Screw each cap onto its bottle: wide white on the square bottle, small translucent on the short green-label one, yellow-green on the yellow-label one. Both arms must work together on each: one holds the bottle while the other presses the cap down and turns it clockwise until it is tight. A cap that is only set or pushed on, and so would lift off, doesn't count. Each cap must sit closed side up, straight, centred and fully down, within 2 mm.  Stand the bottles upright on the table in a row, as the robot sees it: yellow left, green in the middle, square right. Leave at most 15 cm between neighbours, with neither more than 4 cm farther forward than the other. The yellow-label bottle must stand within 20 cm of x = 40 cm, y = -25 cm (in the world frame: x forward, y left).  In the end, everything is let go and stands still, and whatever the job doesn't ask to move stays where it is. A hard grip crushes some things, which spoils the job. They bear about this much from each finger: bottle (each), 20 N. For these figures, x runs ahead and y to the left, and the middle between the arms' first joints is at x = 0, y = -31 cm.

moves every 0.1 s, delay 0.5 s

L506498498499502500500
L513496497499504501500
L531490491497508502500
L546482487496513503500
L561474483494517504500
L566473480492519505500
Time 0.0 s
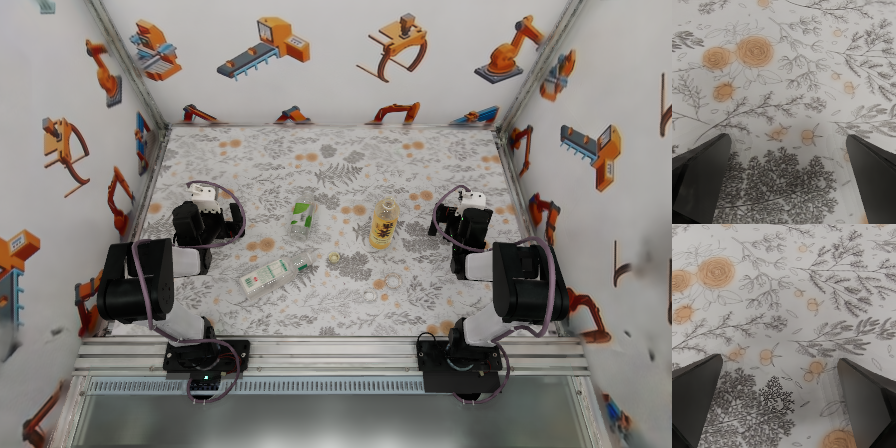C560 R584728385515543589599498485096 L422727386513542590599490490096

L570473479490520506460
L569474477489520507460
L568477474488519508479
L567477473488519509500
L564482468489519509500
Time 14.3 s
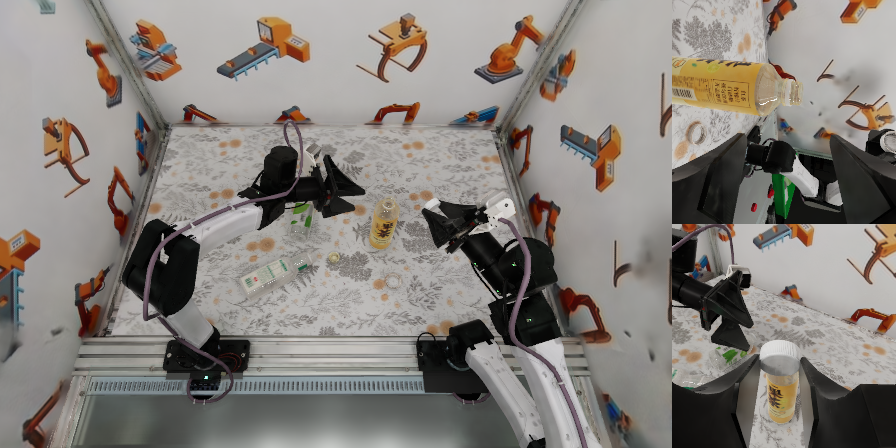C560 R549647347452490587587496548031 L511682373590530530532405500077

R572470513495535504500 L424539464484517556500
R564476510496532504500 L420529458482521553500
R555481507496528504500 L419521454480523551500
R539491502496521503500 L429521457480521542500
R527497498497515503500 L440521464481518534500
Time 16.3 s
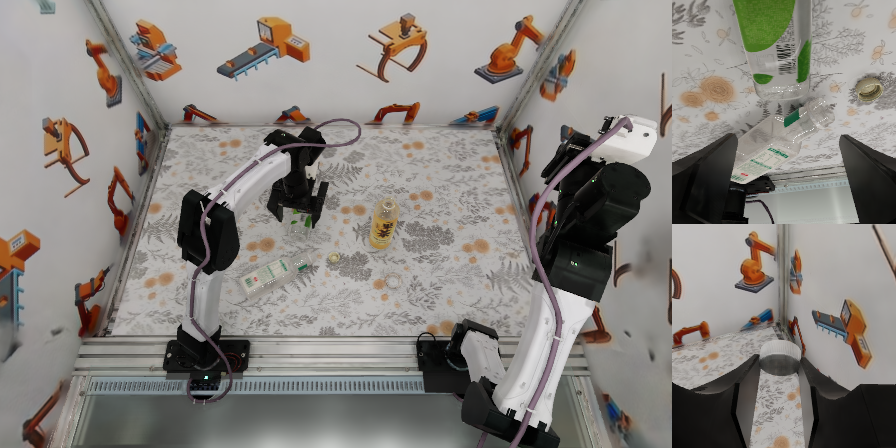C560 R602620358539497592592499461032 L474710372503600504598498479085

hold
hold
hold
R499499500500500500507 L501503501
L501506503500499499500
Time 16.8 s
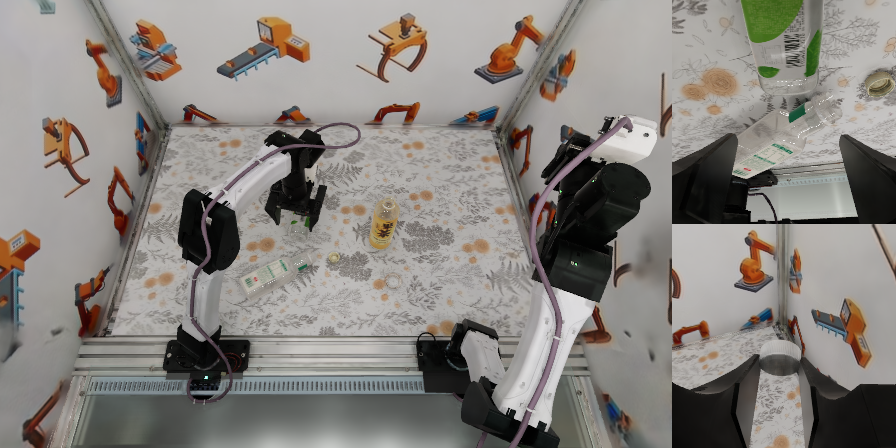C560 R602620358539498592592499461032 L473711370501600501598500479085

L502515506500498499500
L503522510501497499500
L506530516503496498500
L509535522504495497500
L510534524505495496500
L510532525506495496500
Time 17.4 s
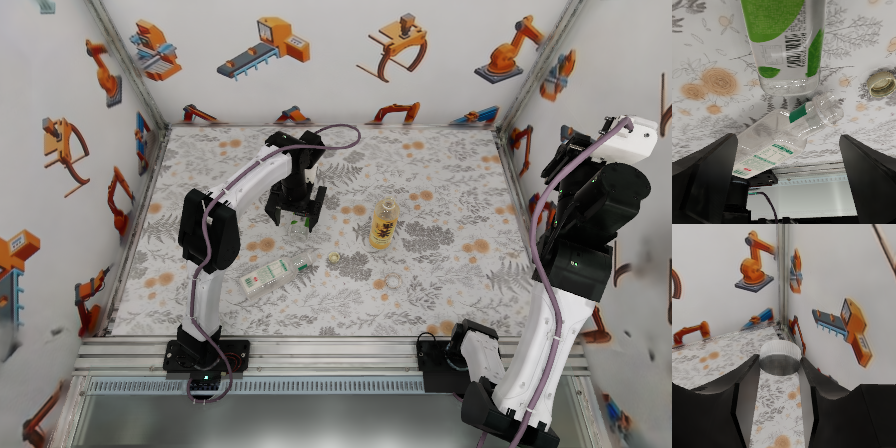C560 R602620358539498592592500461032 L473712370500600499598500479085

L510524521506495496500
L510517519506496496500
L510510516506497496495
L508507514505497496495
L507504511504497496494
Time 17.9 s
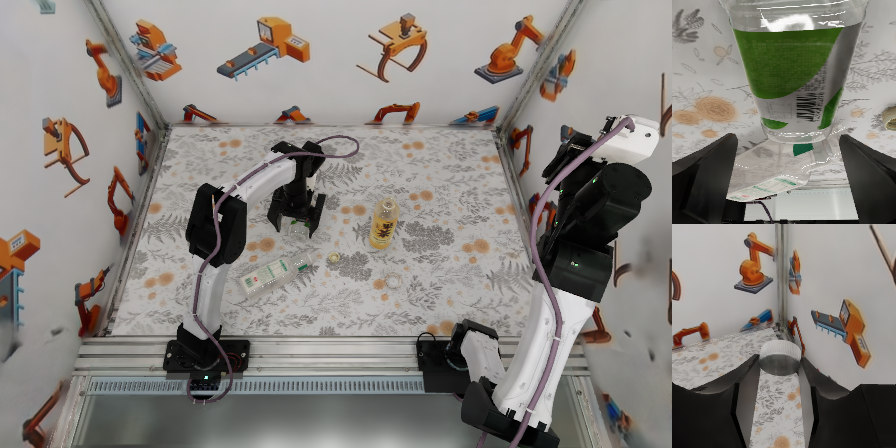C560 R602619357539497592592500461032 L472724372498600496598502481085

L507503510504497497494
L507503508504497497494
L507502508503497497494
L507502507503497497494
L507501508503498497494
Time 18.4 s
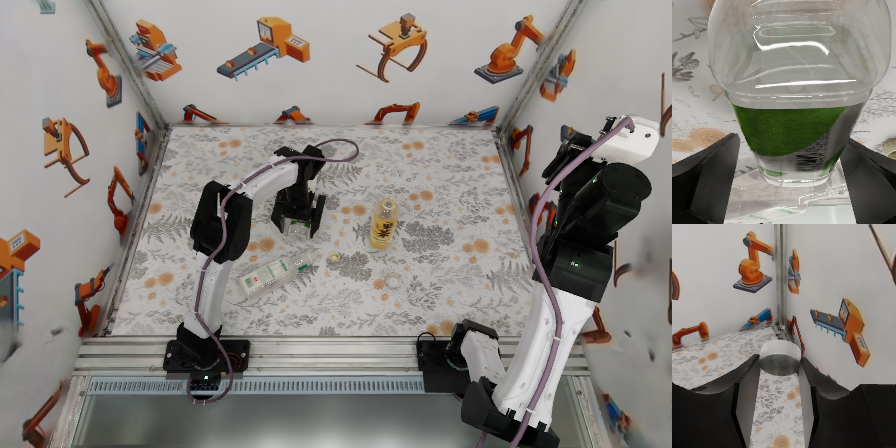C560 R602619357540497592592500460032 L473730375499600498598501483081

L506500507503498497494
L505500506502499498494
L503500504502499499494
L502499502501500499494
L501498501501500499494
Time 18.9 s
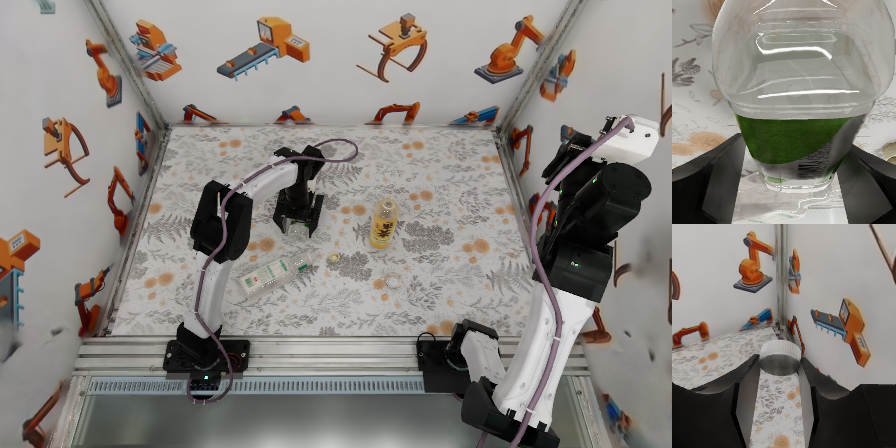C560 R602619357539497592592500461032 L473731376499600499599501484070

L501498500500500500494
L500498500500500500494
L500498500500500500494
L500498500500500500495
hold
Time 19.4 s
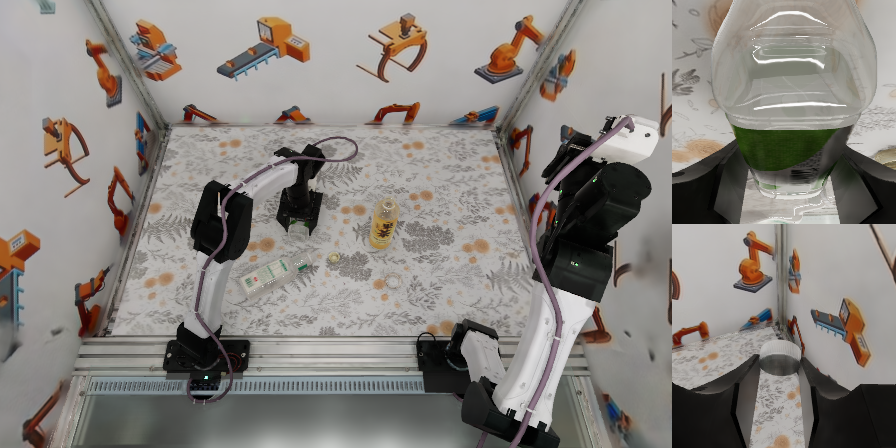C560 R602619357539498592592500461032 L474731377501600501599500485060

R496502502500497497500 L500494498500500500507
R491504504499495494500 L500489496
R478510508498488486500 L499476493501501499500
R468517512498482478500 L499464490502502499500
R457523515497476470500 L500454492506509497500
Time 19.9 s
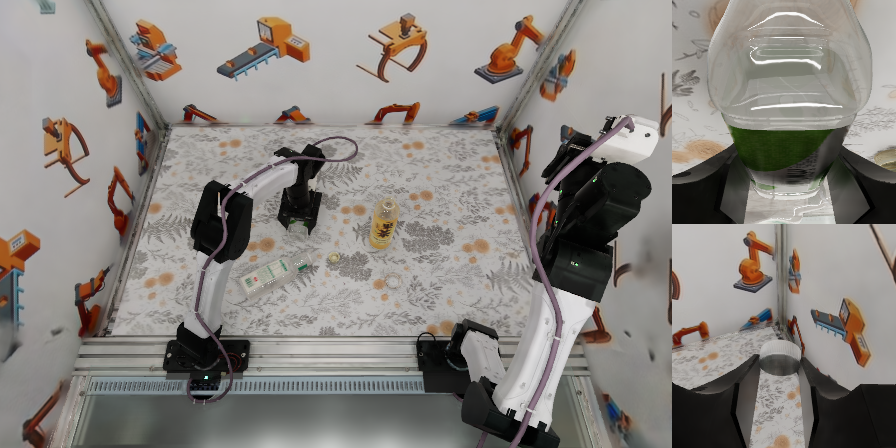C560 R602619357539498592592500461032 L474731377501600501599500485055

R449518515500471463500 L503445496512515495500
R443514516501468459500 L507449507520525491500
R442515517502467457500 L512460513525533490500
R441516517503466457500 L516473521529539489500
R442520516503466457500 L521480529532542488500
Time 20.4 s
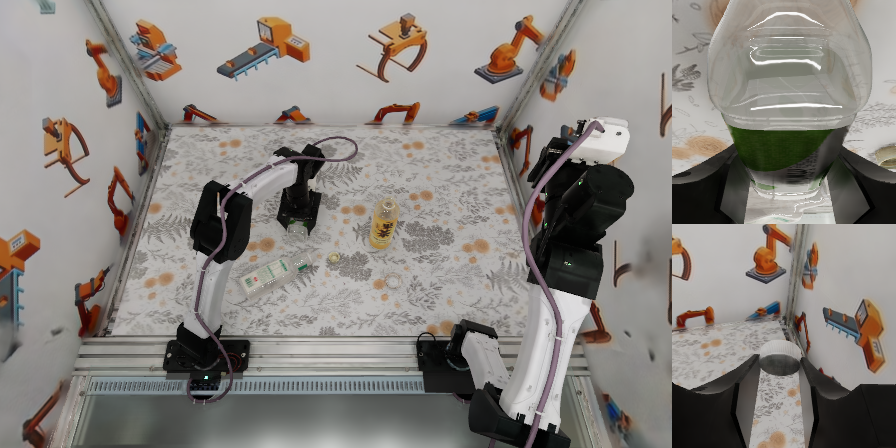C560 R596626361528500596595488472032 L474730376500600501599500485055

R441521516503465457500 L525479535535544486500
R440526518501465457500 L528473539538546484500
R440531519500465457500 L530468542540546482500
R441531515500464457500 L532465543541547481500
R443526512500464458500 L530463544542546480500
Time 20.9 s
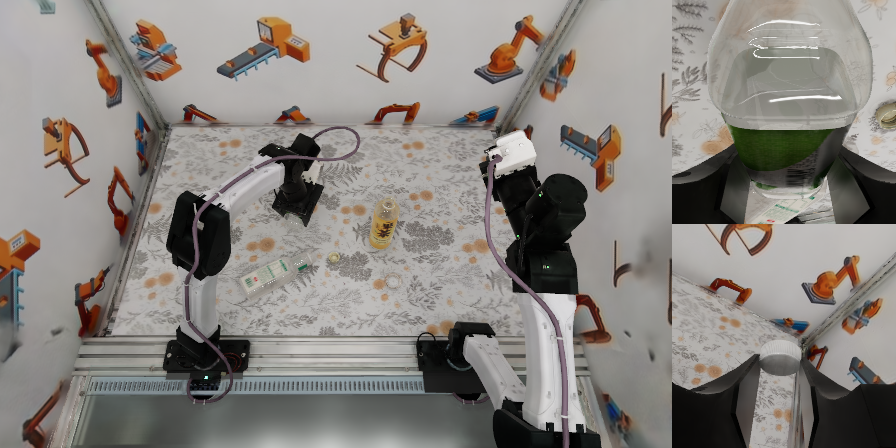C560 R573635367486502599583446513032 L474717378512597519591497458055

R443526510500464459500 L531461543543547480500
R444527508500464459500 L532458539543546480500
R445533508498464459500 L533455537543546481500
R448536507497465459500 L531460530539541483500
R450538507496466460500 L527469522533536486500
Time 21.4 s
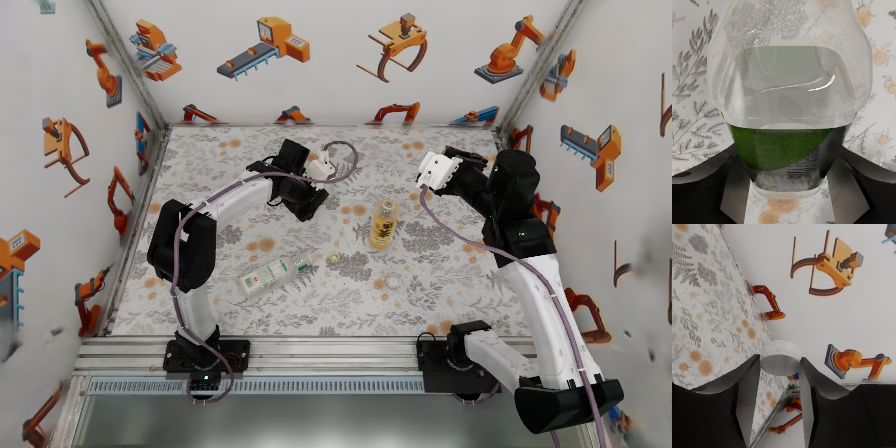C560 R552645375452521585540418542032 L479717385539586535563503422055

R457542505496470464500 L522477515525526489500
R464545505496475469500 L518478510519519491500
R475546503496483477500 L515476508515513492500
R481541504497489484500 L512478507513509494500
R490531502498494490500 L510480507511507495500
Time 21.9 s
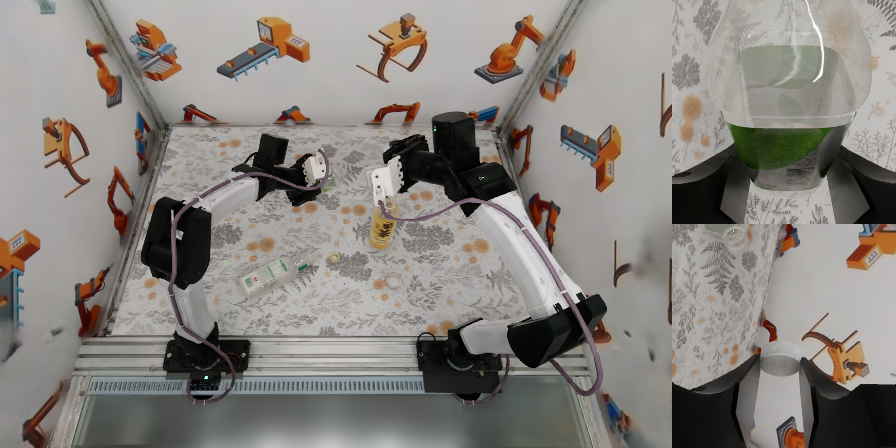C560 R525655383437554556470417546032 L485710399573558535521530407055

R494521503499497495500 L509481508510506495500
R498514502499498497500 L507484507508504496500
R499512501 L505487506505502497500
R498512501499498498500 L503492504503501498500
R498512501 L501497502
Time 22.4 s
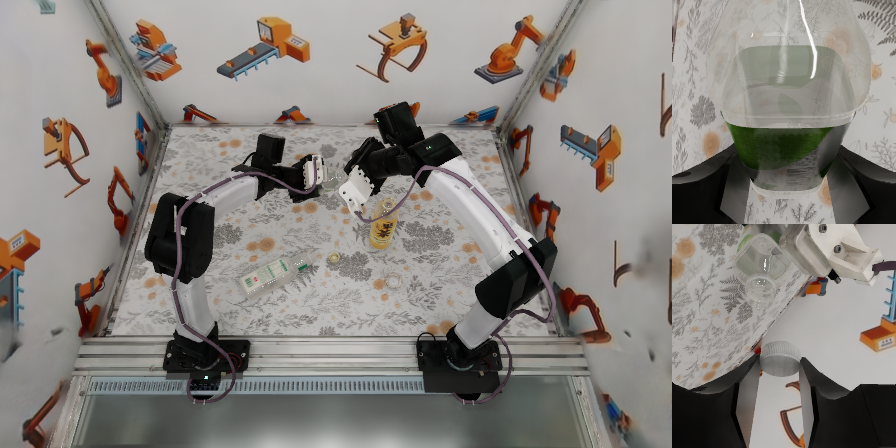C560 R510669387444573538436432537032 L488709400581550529508540409055

R498512500
R498512500
R499512500 L499502500
R499510500 L499502500
R499505500 L499502500
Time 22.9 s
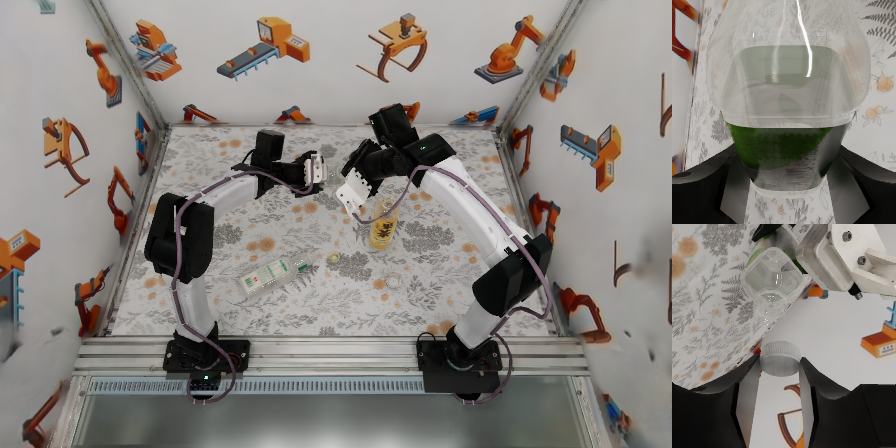C560 R509670387445575538434434536032 L490705402585544529506546412055

R500501499 L499502499
hold
hold
hold
hold
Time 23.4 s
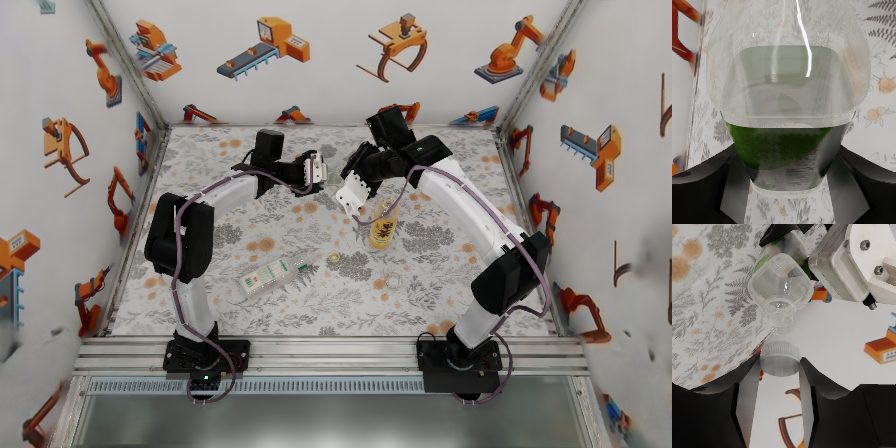C560 R509673387446576536433435535032 L490705402585544529506547412055

hold
R498501498499500501504
R495505498
R491509499
R488511500
R489509502
R491510505
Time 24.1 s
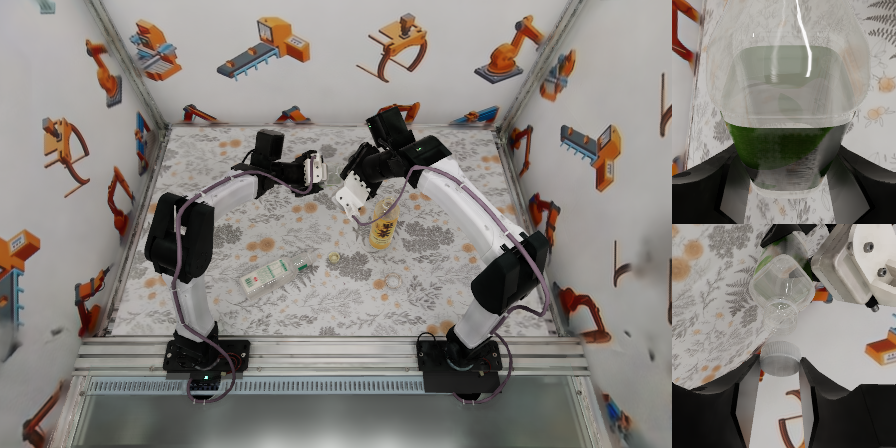C560 R509674388446576536432435535032 L490705402585544529506547412055

R492512507
R492514508499503500500
R494512507499503500500
R493511506
R492512505 L502501498
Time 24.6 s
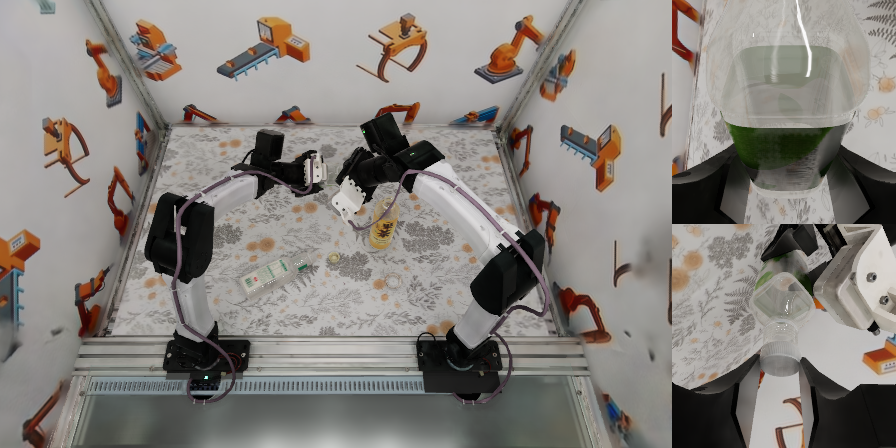C560 R506676386445576535432435533032 L490705402585544529506547412055

R494510504499503500500 L501501498
R494510503 L501500498
R495510503493509503500 L501500498
R495510502487515507500 L502500498
R495510502479526512500 L503499498
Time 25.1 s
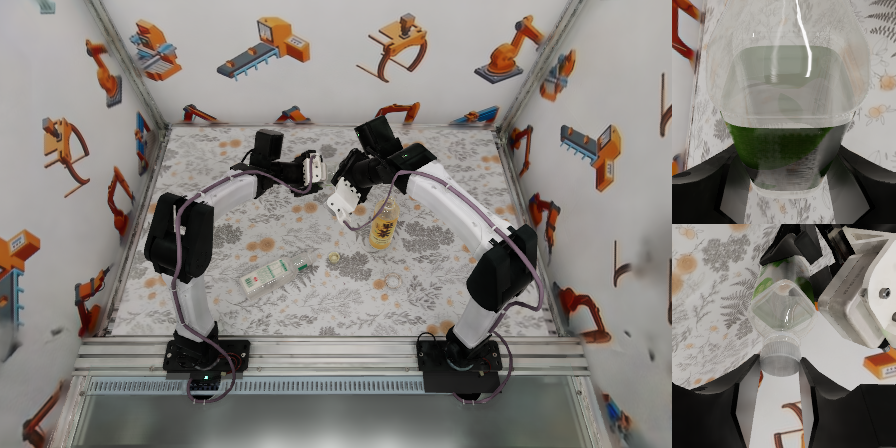C560 R503680389445576536432435533032 L490705402585544529506547412055

R495508501473534516500 L504497499
R496507500469539519500 L504497498
R497507499467542520500 L505497498
R498506498466543521500 L505497498
R498508498465544521500 L505497498
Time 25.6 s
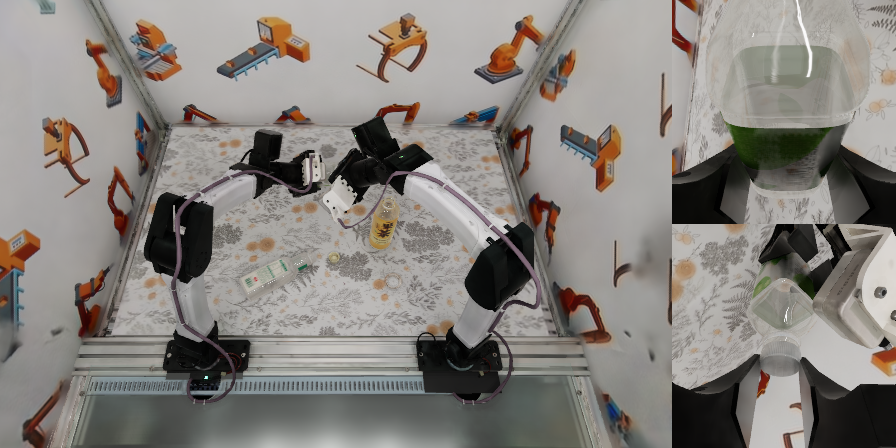C560 R502681390445575537437434541032 L488706403583546531507546411055

R497509498464545522500 L504497498
R497510498464545522500 L504497499
R497510497463545522500 L504497499
R496511497463544523500 L503498499
R496512496462544523500 L503498499
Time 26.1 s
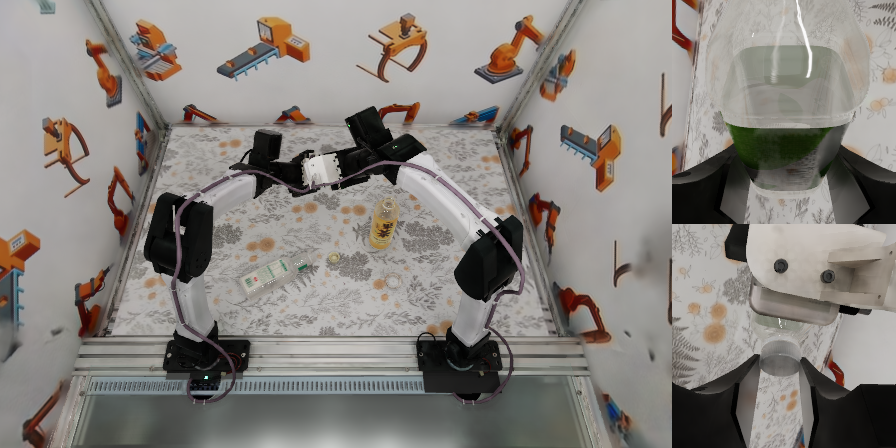C560 R501681391445575538480444580032 L488706403583546531508546411055

R494512496462545523500 L502498499
R494513496461545523500 L502498500
R500500500500500500500 L502498500
R500500500500500500500 L502498500
R502501502503498498500 L501497501
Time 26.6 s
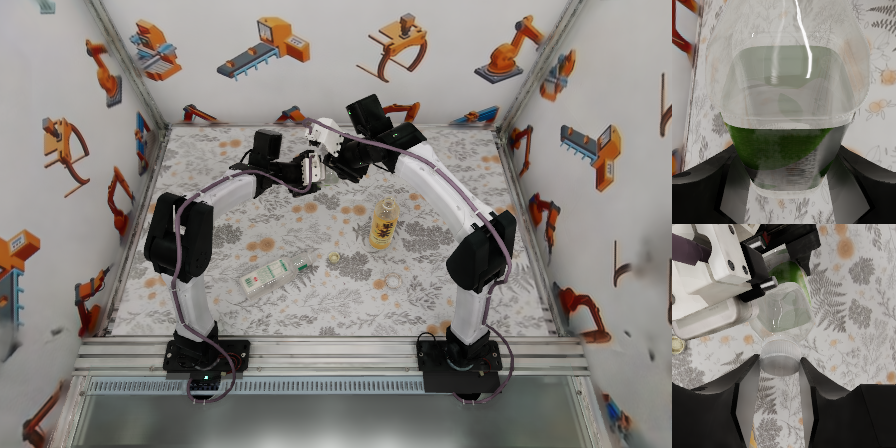C560 R501680392446574540531473591032 L488706403584545530507546411055

L501498500
R500502502 L501498500
R498505503 L501498500
R497506504 L501498500
R497507504 L501498500
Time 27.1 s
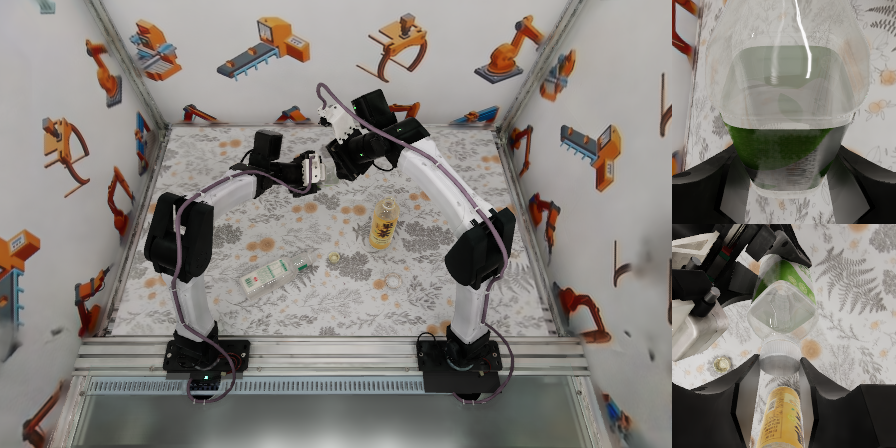C560 R502680392445574539558500581032 L489706402584545530506546412055

R496507504496505502500 L501497501
R496508505493510504500 L501498501
R495508505489515507500 L501497501
R495509505486519509500 L501497501
R494509506484521511500 L501498501
R493510506482523512500 L500498501
R493510506485518510500 L500498501
R500500500500500500500 L499498502
R500500500500500500500 L499497503
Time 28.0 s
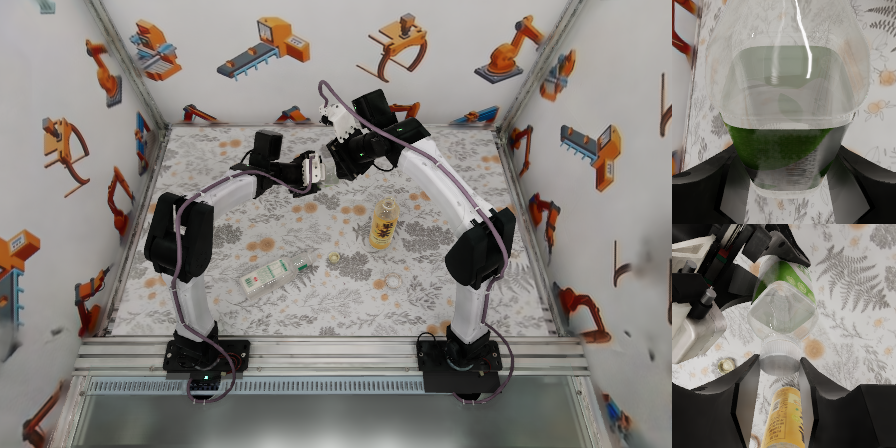C560 R502680392446574540561502579032 L489706402584545530506546411055

L499497503
L499498503
L499498502
R501501501499501500525 L499498502
R501501501499501500525 L499498502
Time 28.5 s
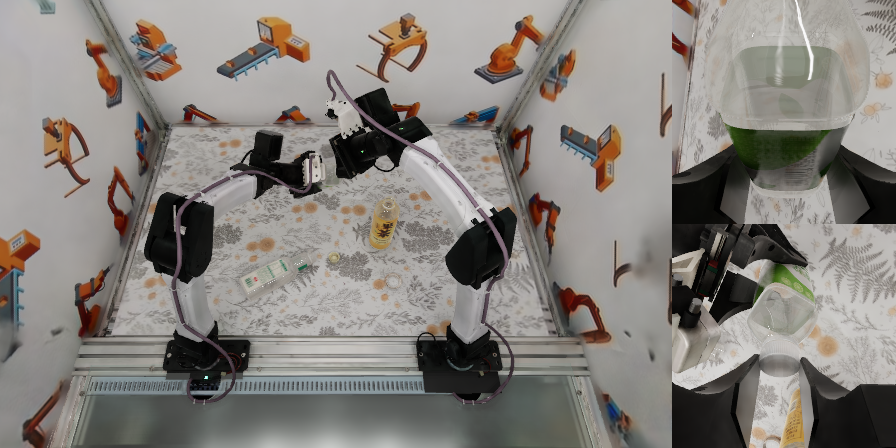C560 R502680392446574541569512571032 L489706402584545529507544411055

R501501500499501500516 L499499502
L492504501499498503500
L489507502498497504500
L489507502497497504500
R503497498 L494508501496497501500
R506494496 L498510502495497499500
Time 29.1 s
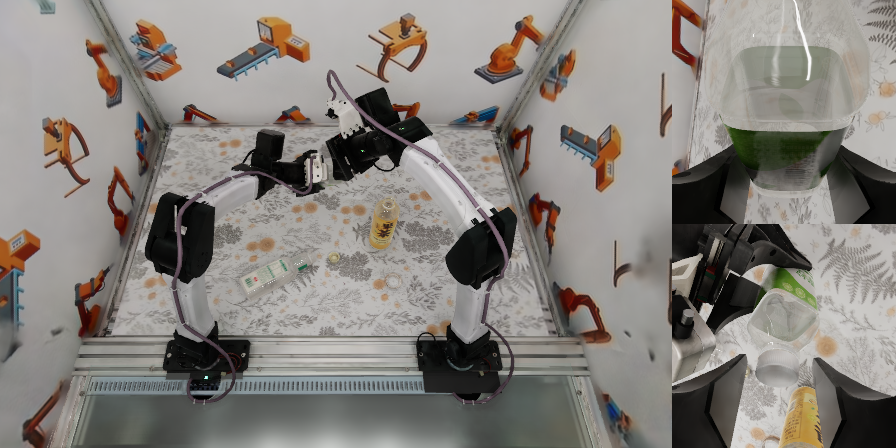C560 R502680392446573541569511571055 L492704402586542528506548412055

R514485487 L507514503492497493500
R522477478500499500500 L515519504488497487500
R534471462500498499500 L526527506484498479500
R544466448502497499500 L533537504480499474500
R549470435503495498500 L537541502477499471500
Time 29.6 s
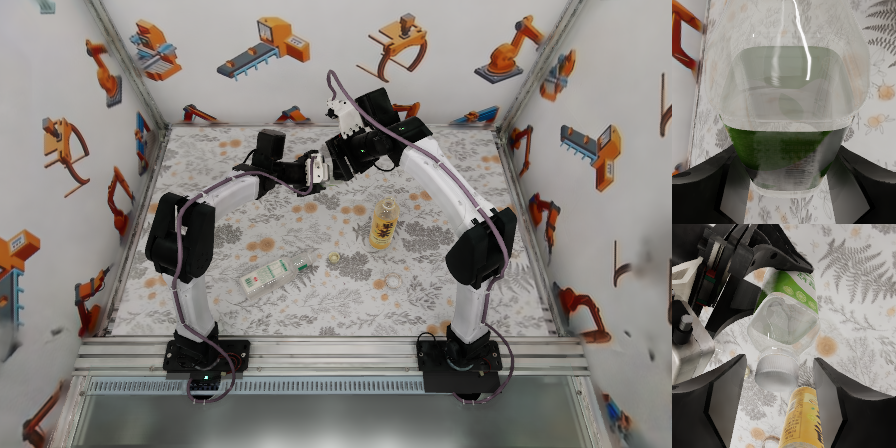C560 R502680392446573541569511571056 L492704402586542528505548412055

R550479428503494497500 L540536499478499470500
R549490427503493496508 L539528498481500471500
R548498428502493495508 L535523497484500473500
R542511436502493495500 L525523497488500478500
R537522444502493495500 L517522498491500483500
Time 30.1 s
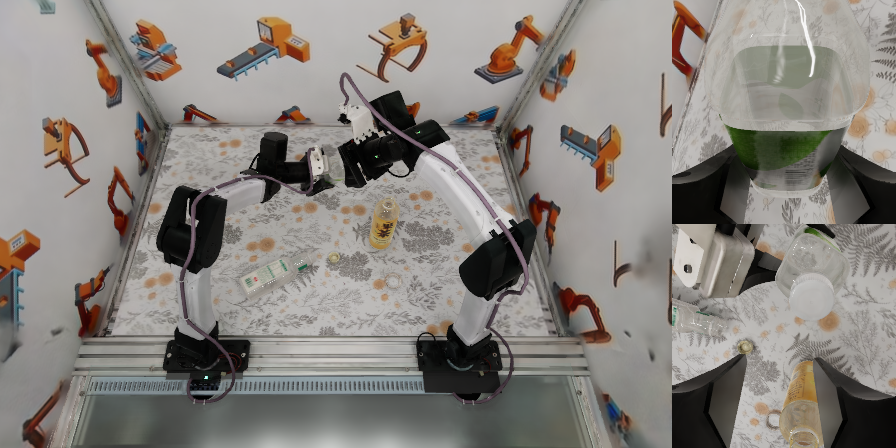C560 R509677385448576539570512570056 L497706406591530528516537409055

R527543458501492495500 L510517499496500489500
R518557470501492495500 L507516500499500493500
R510566483503492496500 L505515498500500496500
R504566492507492498500 L504517498
R500561499510493500500 L503517496
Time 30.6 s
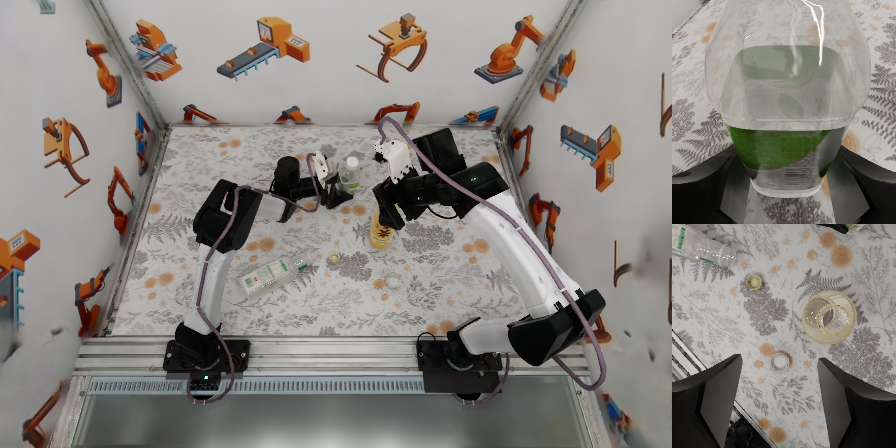C560 R529675355449577538566507575063 L510722406596506526526506403055

R498556504512493501500 L503516496
R495545509512494502500 L503515496
R494536512512496503500 L503516496
R493520515512497503500 L503516496497500500525
R493512515510498503500 L503517496497500500525
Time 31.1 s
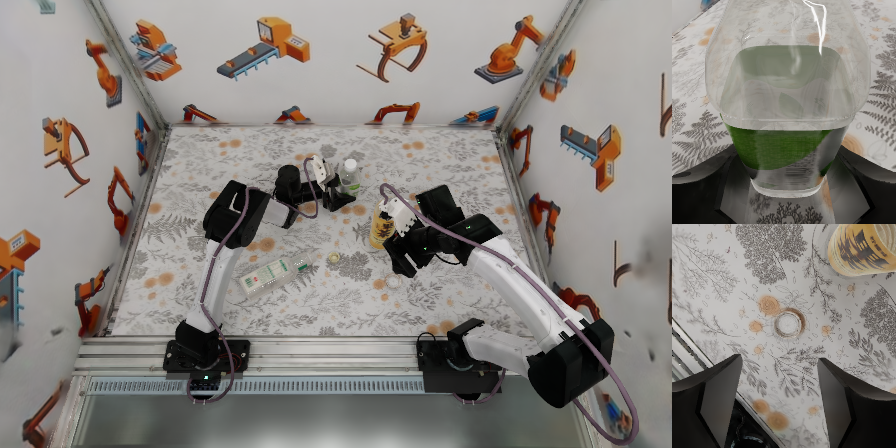C560 R537701341454584528561507579063 L512724407597500526526503404055

R494503513509498502500 L502515497497500500515
R496499510507498501500 L501510498
R498498507505498501500 L500503500
R499498505504498500500
R500498504504499500500
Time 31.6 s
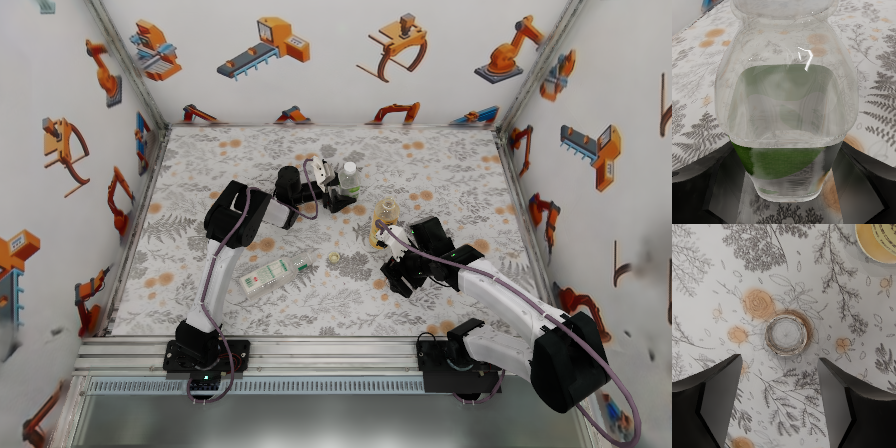C560 R538725338453583529558504582063 L512725407597499526526504404072

R500499503503499500500
R500499502
hold
hold
hold
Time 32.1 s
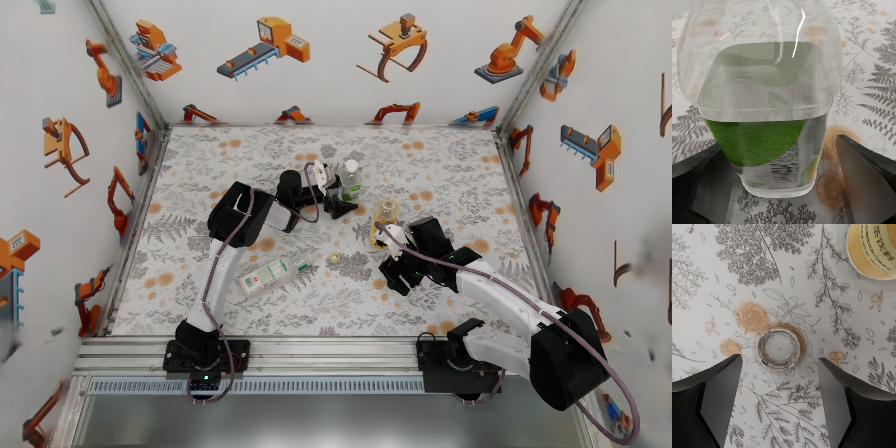C560 R537725341451581532557502582063 L512728406597499525525501403080

hold
hold
hold
hold
hold
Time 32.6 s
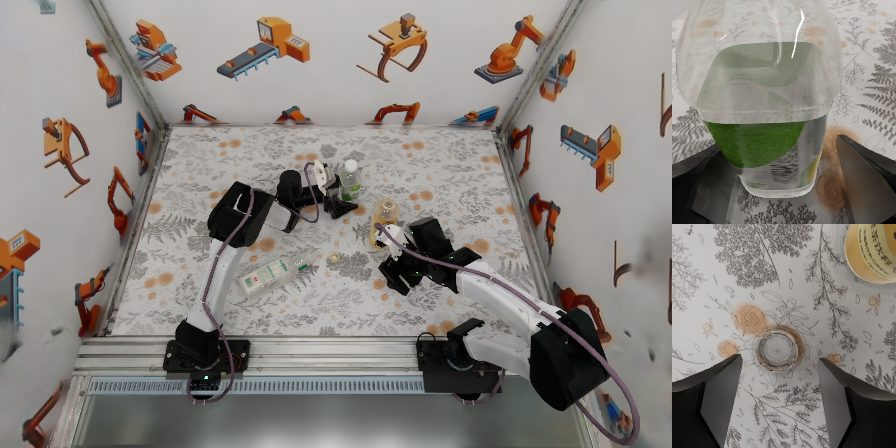C560 R537725341451581533556501583063 L512728406597499525525501403080

hold
R500502500
R500504499
R499511499500499500500
R498515498
R497519499
R496520500501499499500
R496516502501500500495
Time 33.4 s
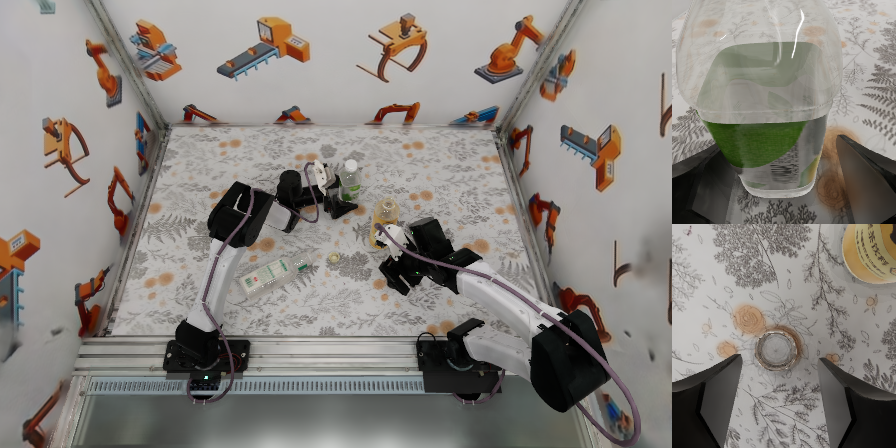C560 R537725341451581534556500583063 L512728406597499525525501403080

R496511503501501500495
R497505504501502501492
R498504503500501500495
R499504502
R500504501
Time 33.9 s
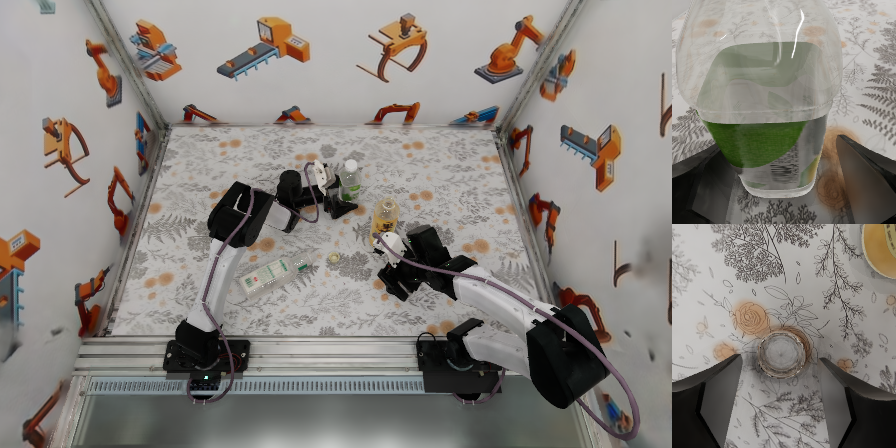C560 R537732339451581533555499584062 L512728406597499525525501403080

R500504500498502500495
R500503500498502500495
R500503499498502500490
R501503499498501500490
R501503498498501499490
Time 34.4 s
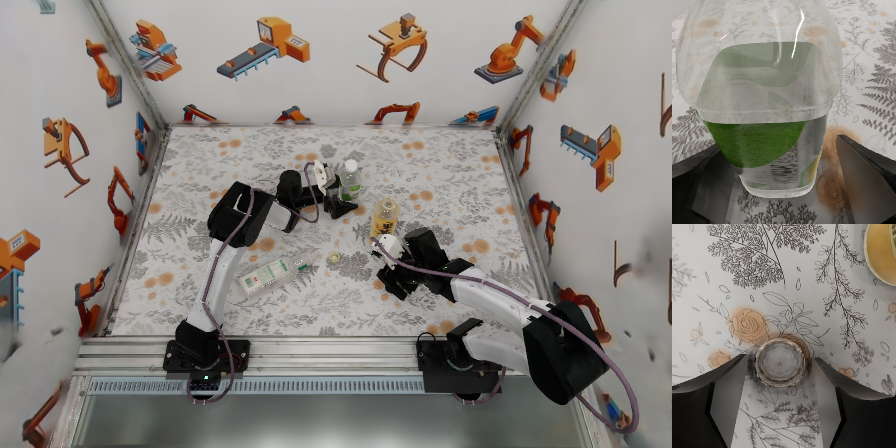C560 R536733340451580535554497584055 L512728406597499525525501403080

R502502499498501499490
R502502499499501499491
R502502499499501499492
R502502499499501499495
R502502499499501499495
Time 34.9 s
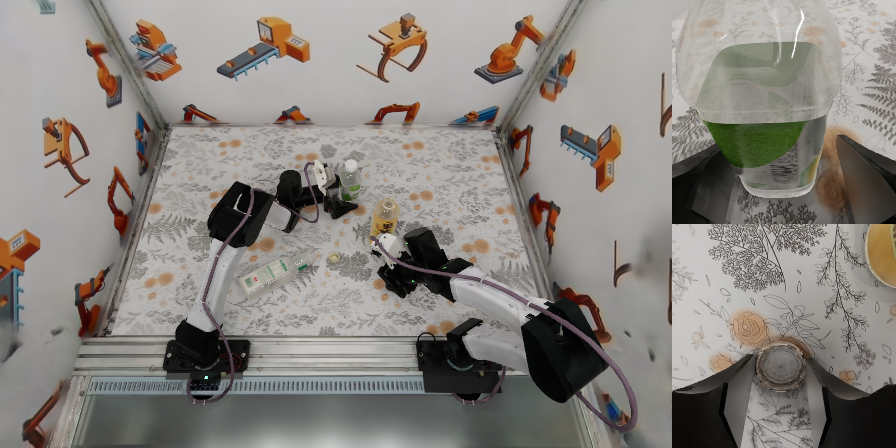C560 R535733340450579534554498584041 L512728406597499525525501403080

R502497499499500499505 L495499499
R502492499 L490498497
R500478499497502502500 L477496494
R498465499495504505500 L465491491
R491450501492508515500 L460477487503501499500
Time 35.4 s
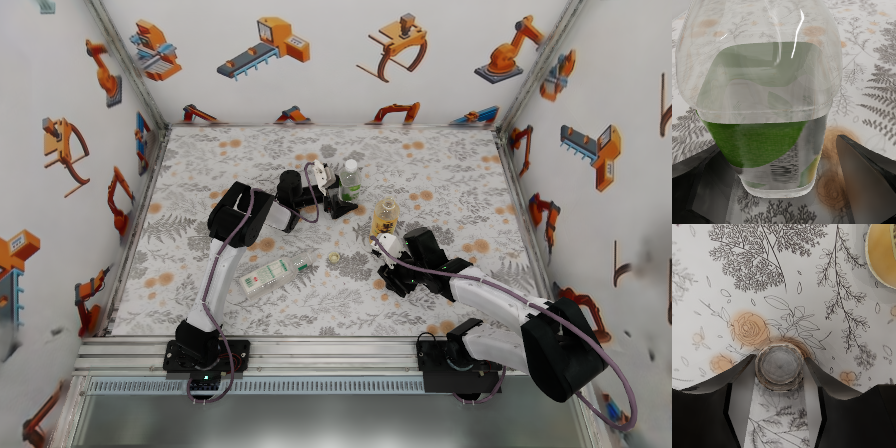C560 R535733340450579534555498584038 L512728406597499525525501403080

R486443500487511524500 L458467483503502498500
R481444496481515534500 L470454471505505498500
R475445492477516540500 L483444460506508497500
R470444491475516545500 L492433447507510497500
R467438493476516548500 L494430440507511497500
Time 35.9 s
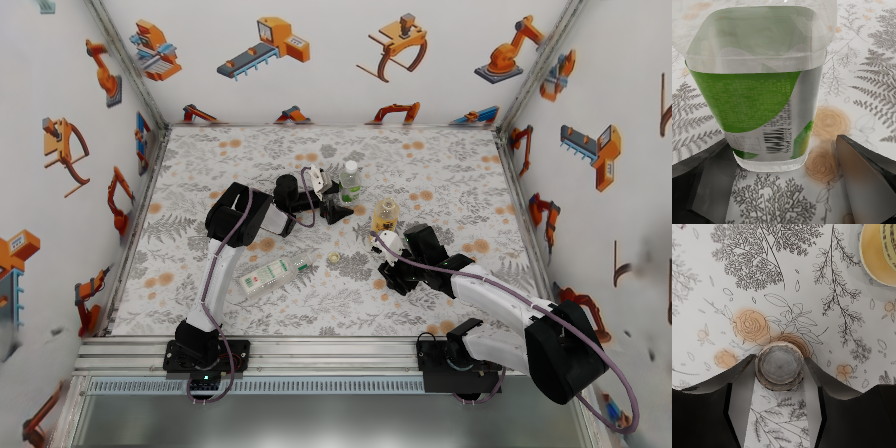C560 R535729341450580534557500582038 L508731402596502526526498404080

R466433498478517549500 L496432434505512498495
R467431499479518550500 L498438431502513499495
R469434498478517550500 L497444430500513500490
R472433500478518550500 L496449429498512501490
R473430503480518549500 L495453429497512502491
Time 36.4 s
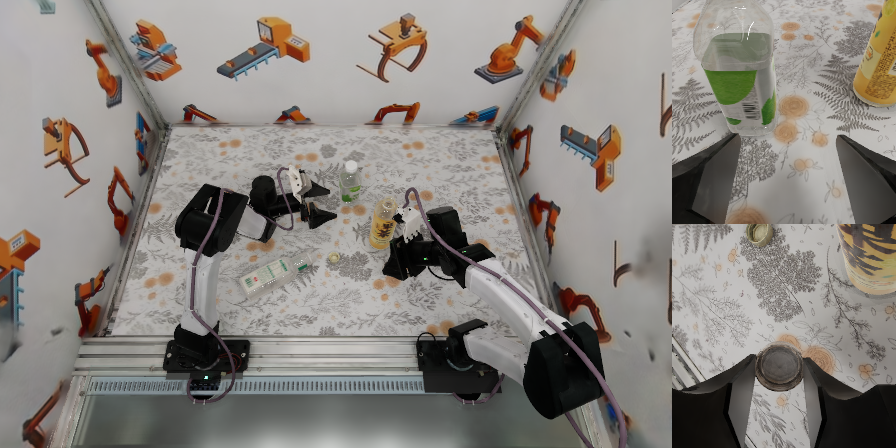C560 R531713343432565533568540561038 L496717390597501524524498403080

R474427504482519548500 L495457429496511503500
R479431506485518543500 L502467438495510503500
R486436509488518538500 L509478446493509504500
R495449510493514529500 L518494465492506505500
R500460509497511521500 L522500481493502505500
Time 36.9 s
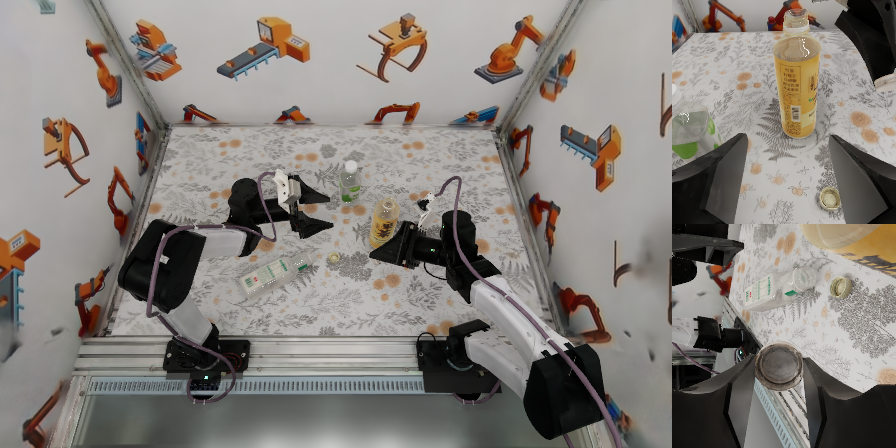C560 R521697344416533543546586524038 L495689365599496512512505401067

R504470506501507514500 L519498496496498503500
R503476503503504509500 L515494504500497501500
R503480500504502507500 L508494508501496500500
R502483498505501505500 L504494508501497500500
R502483497506501505500 L502492506502498499500
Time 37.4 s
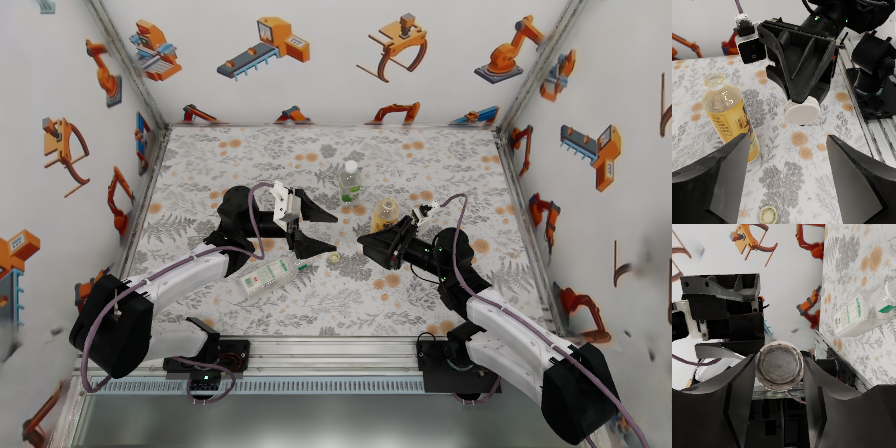C560 R513683344416510553512599500038 L498675343600496498498504400064

R502484497506501504500 L501492505
R501486497505500503500 L501491504
R500491499503500502500 L501491504
R500496500 L501492504
R500498500 L500495502
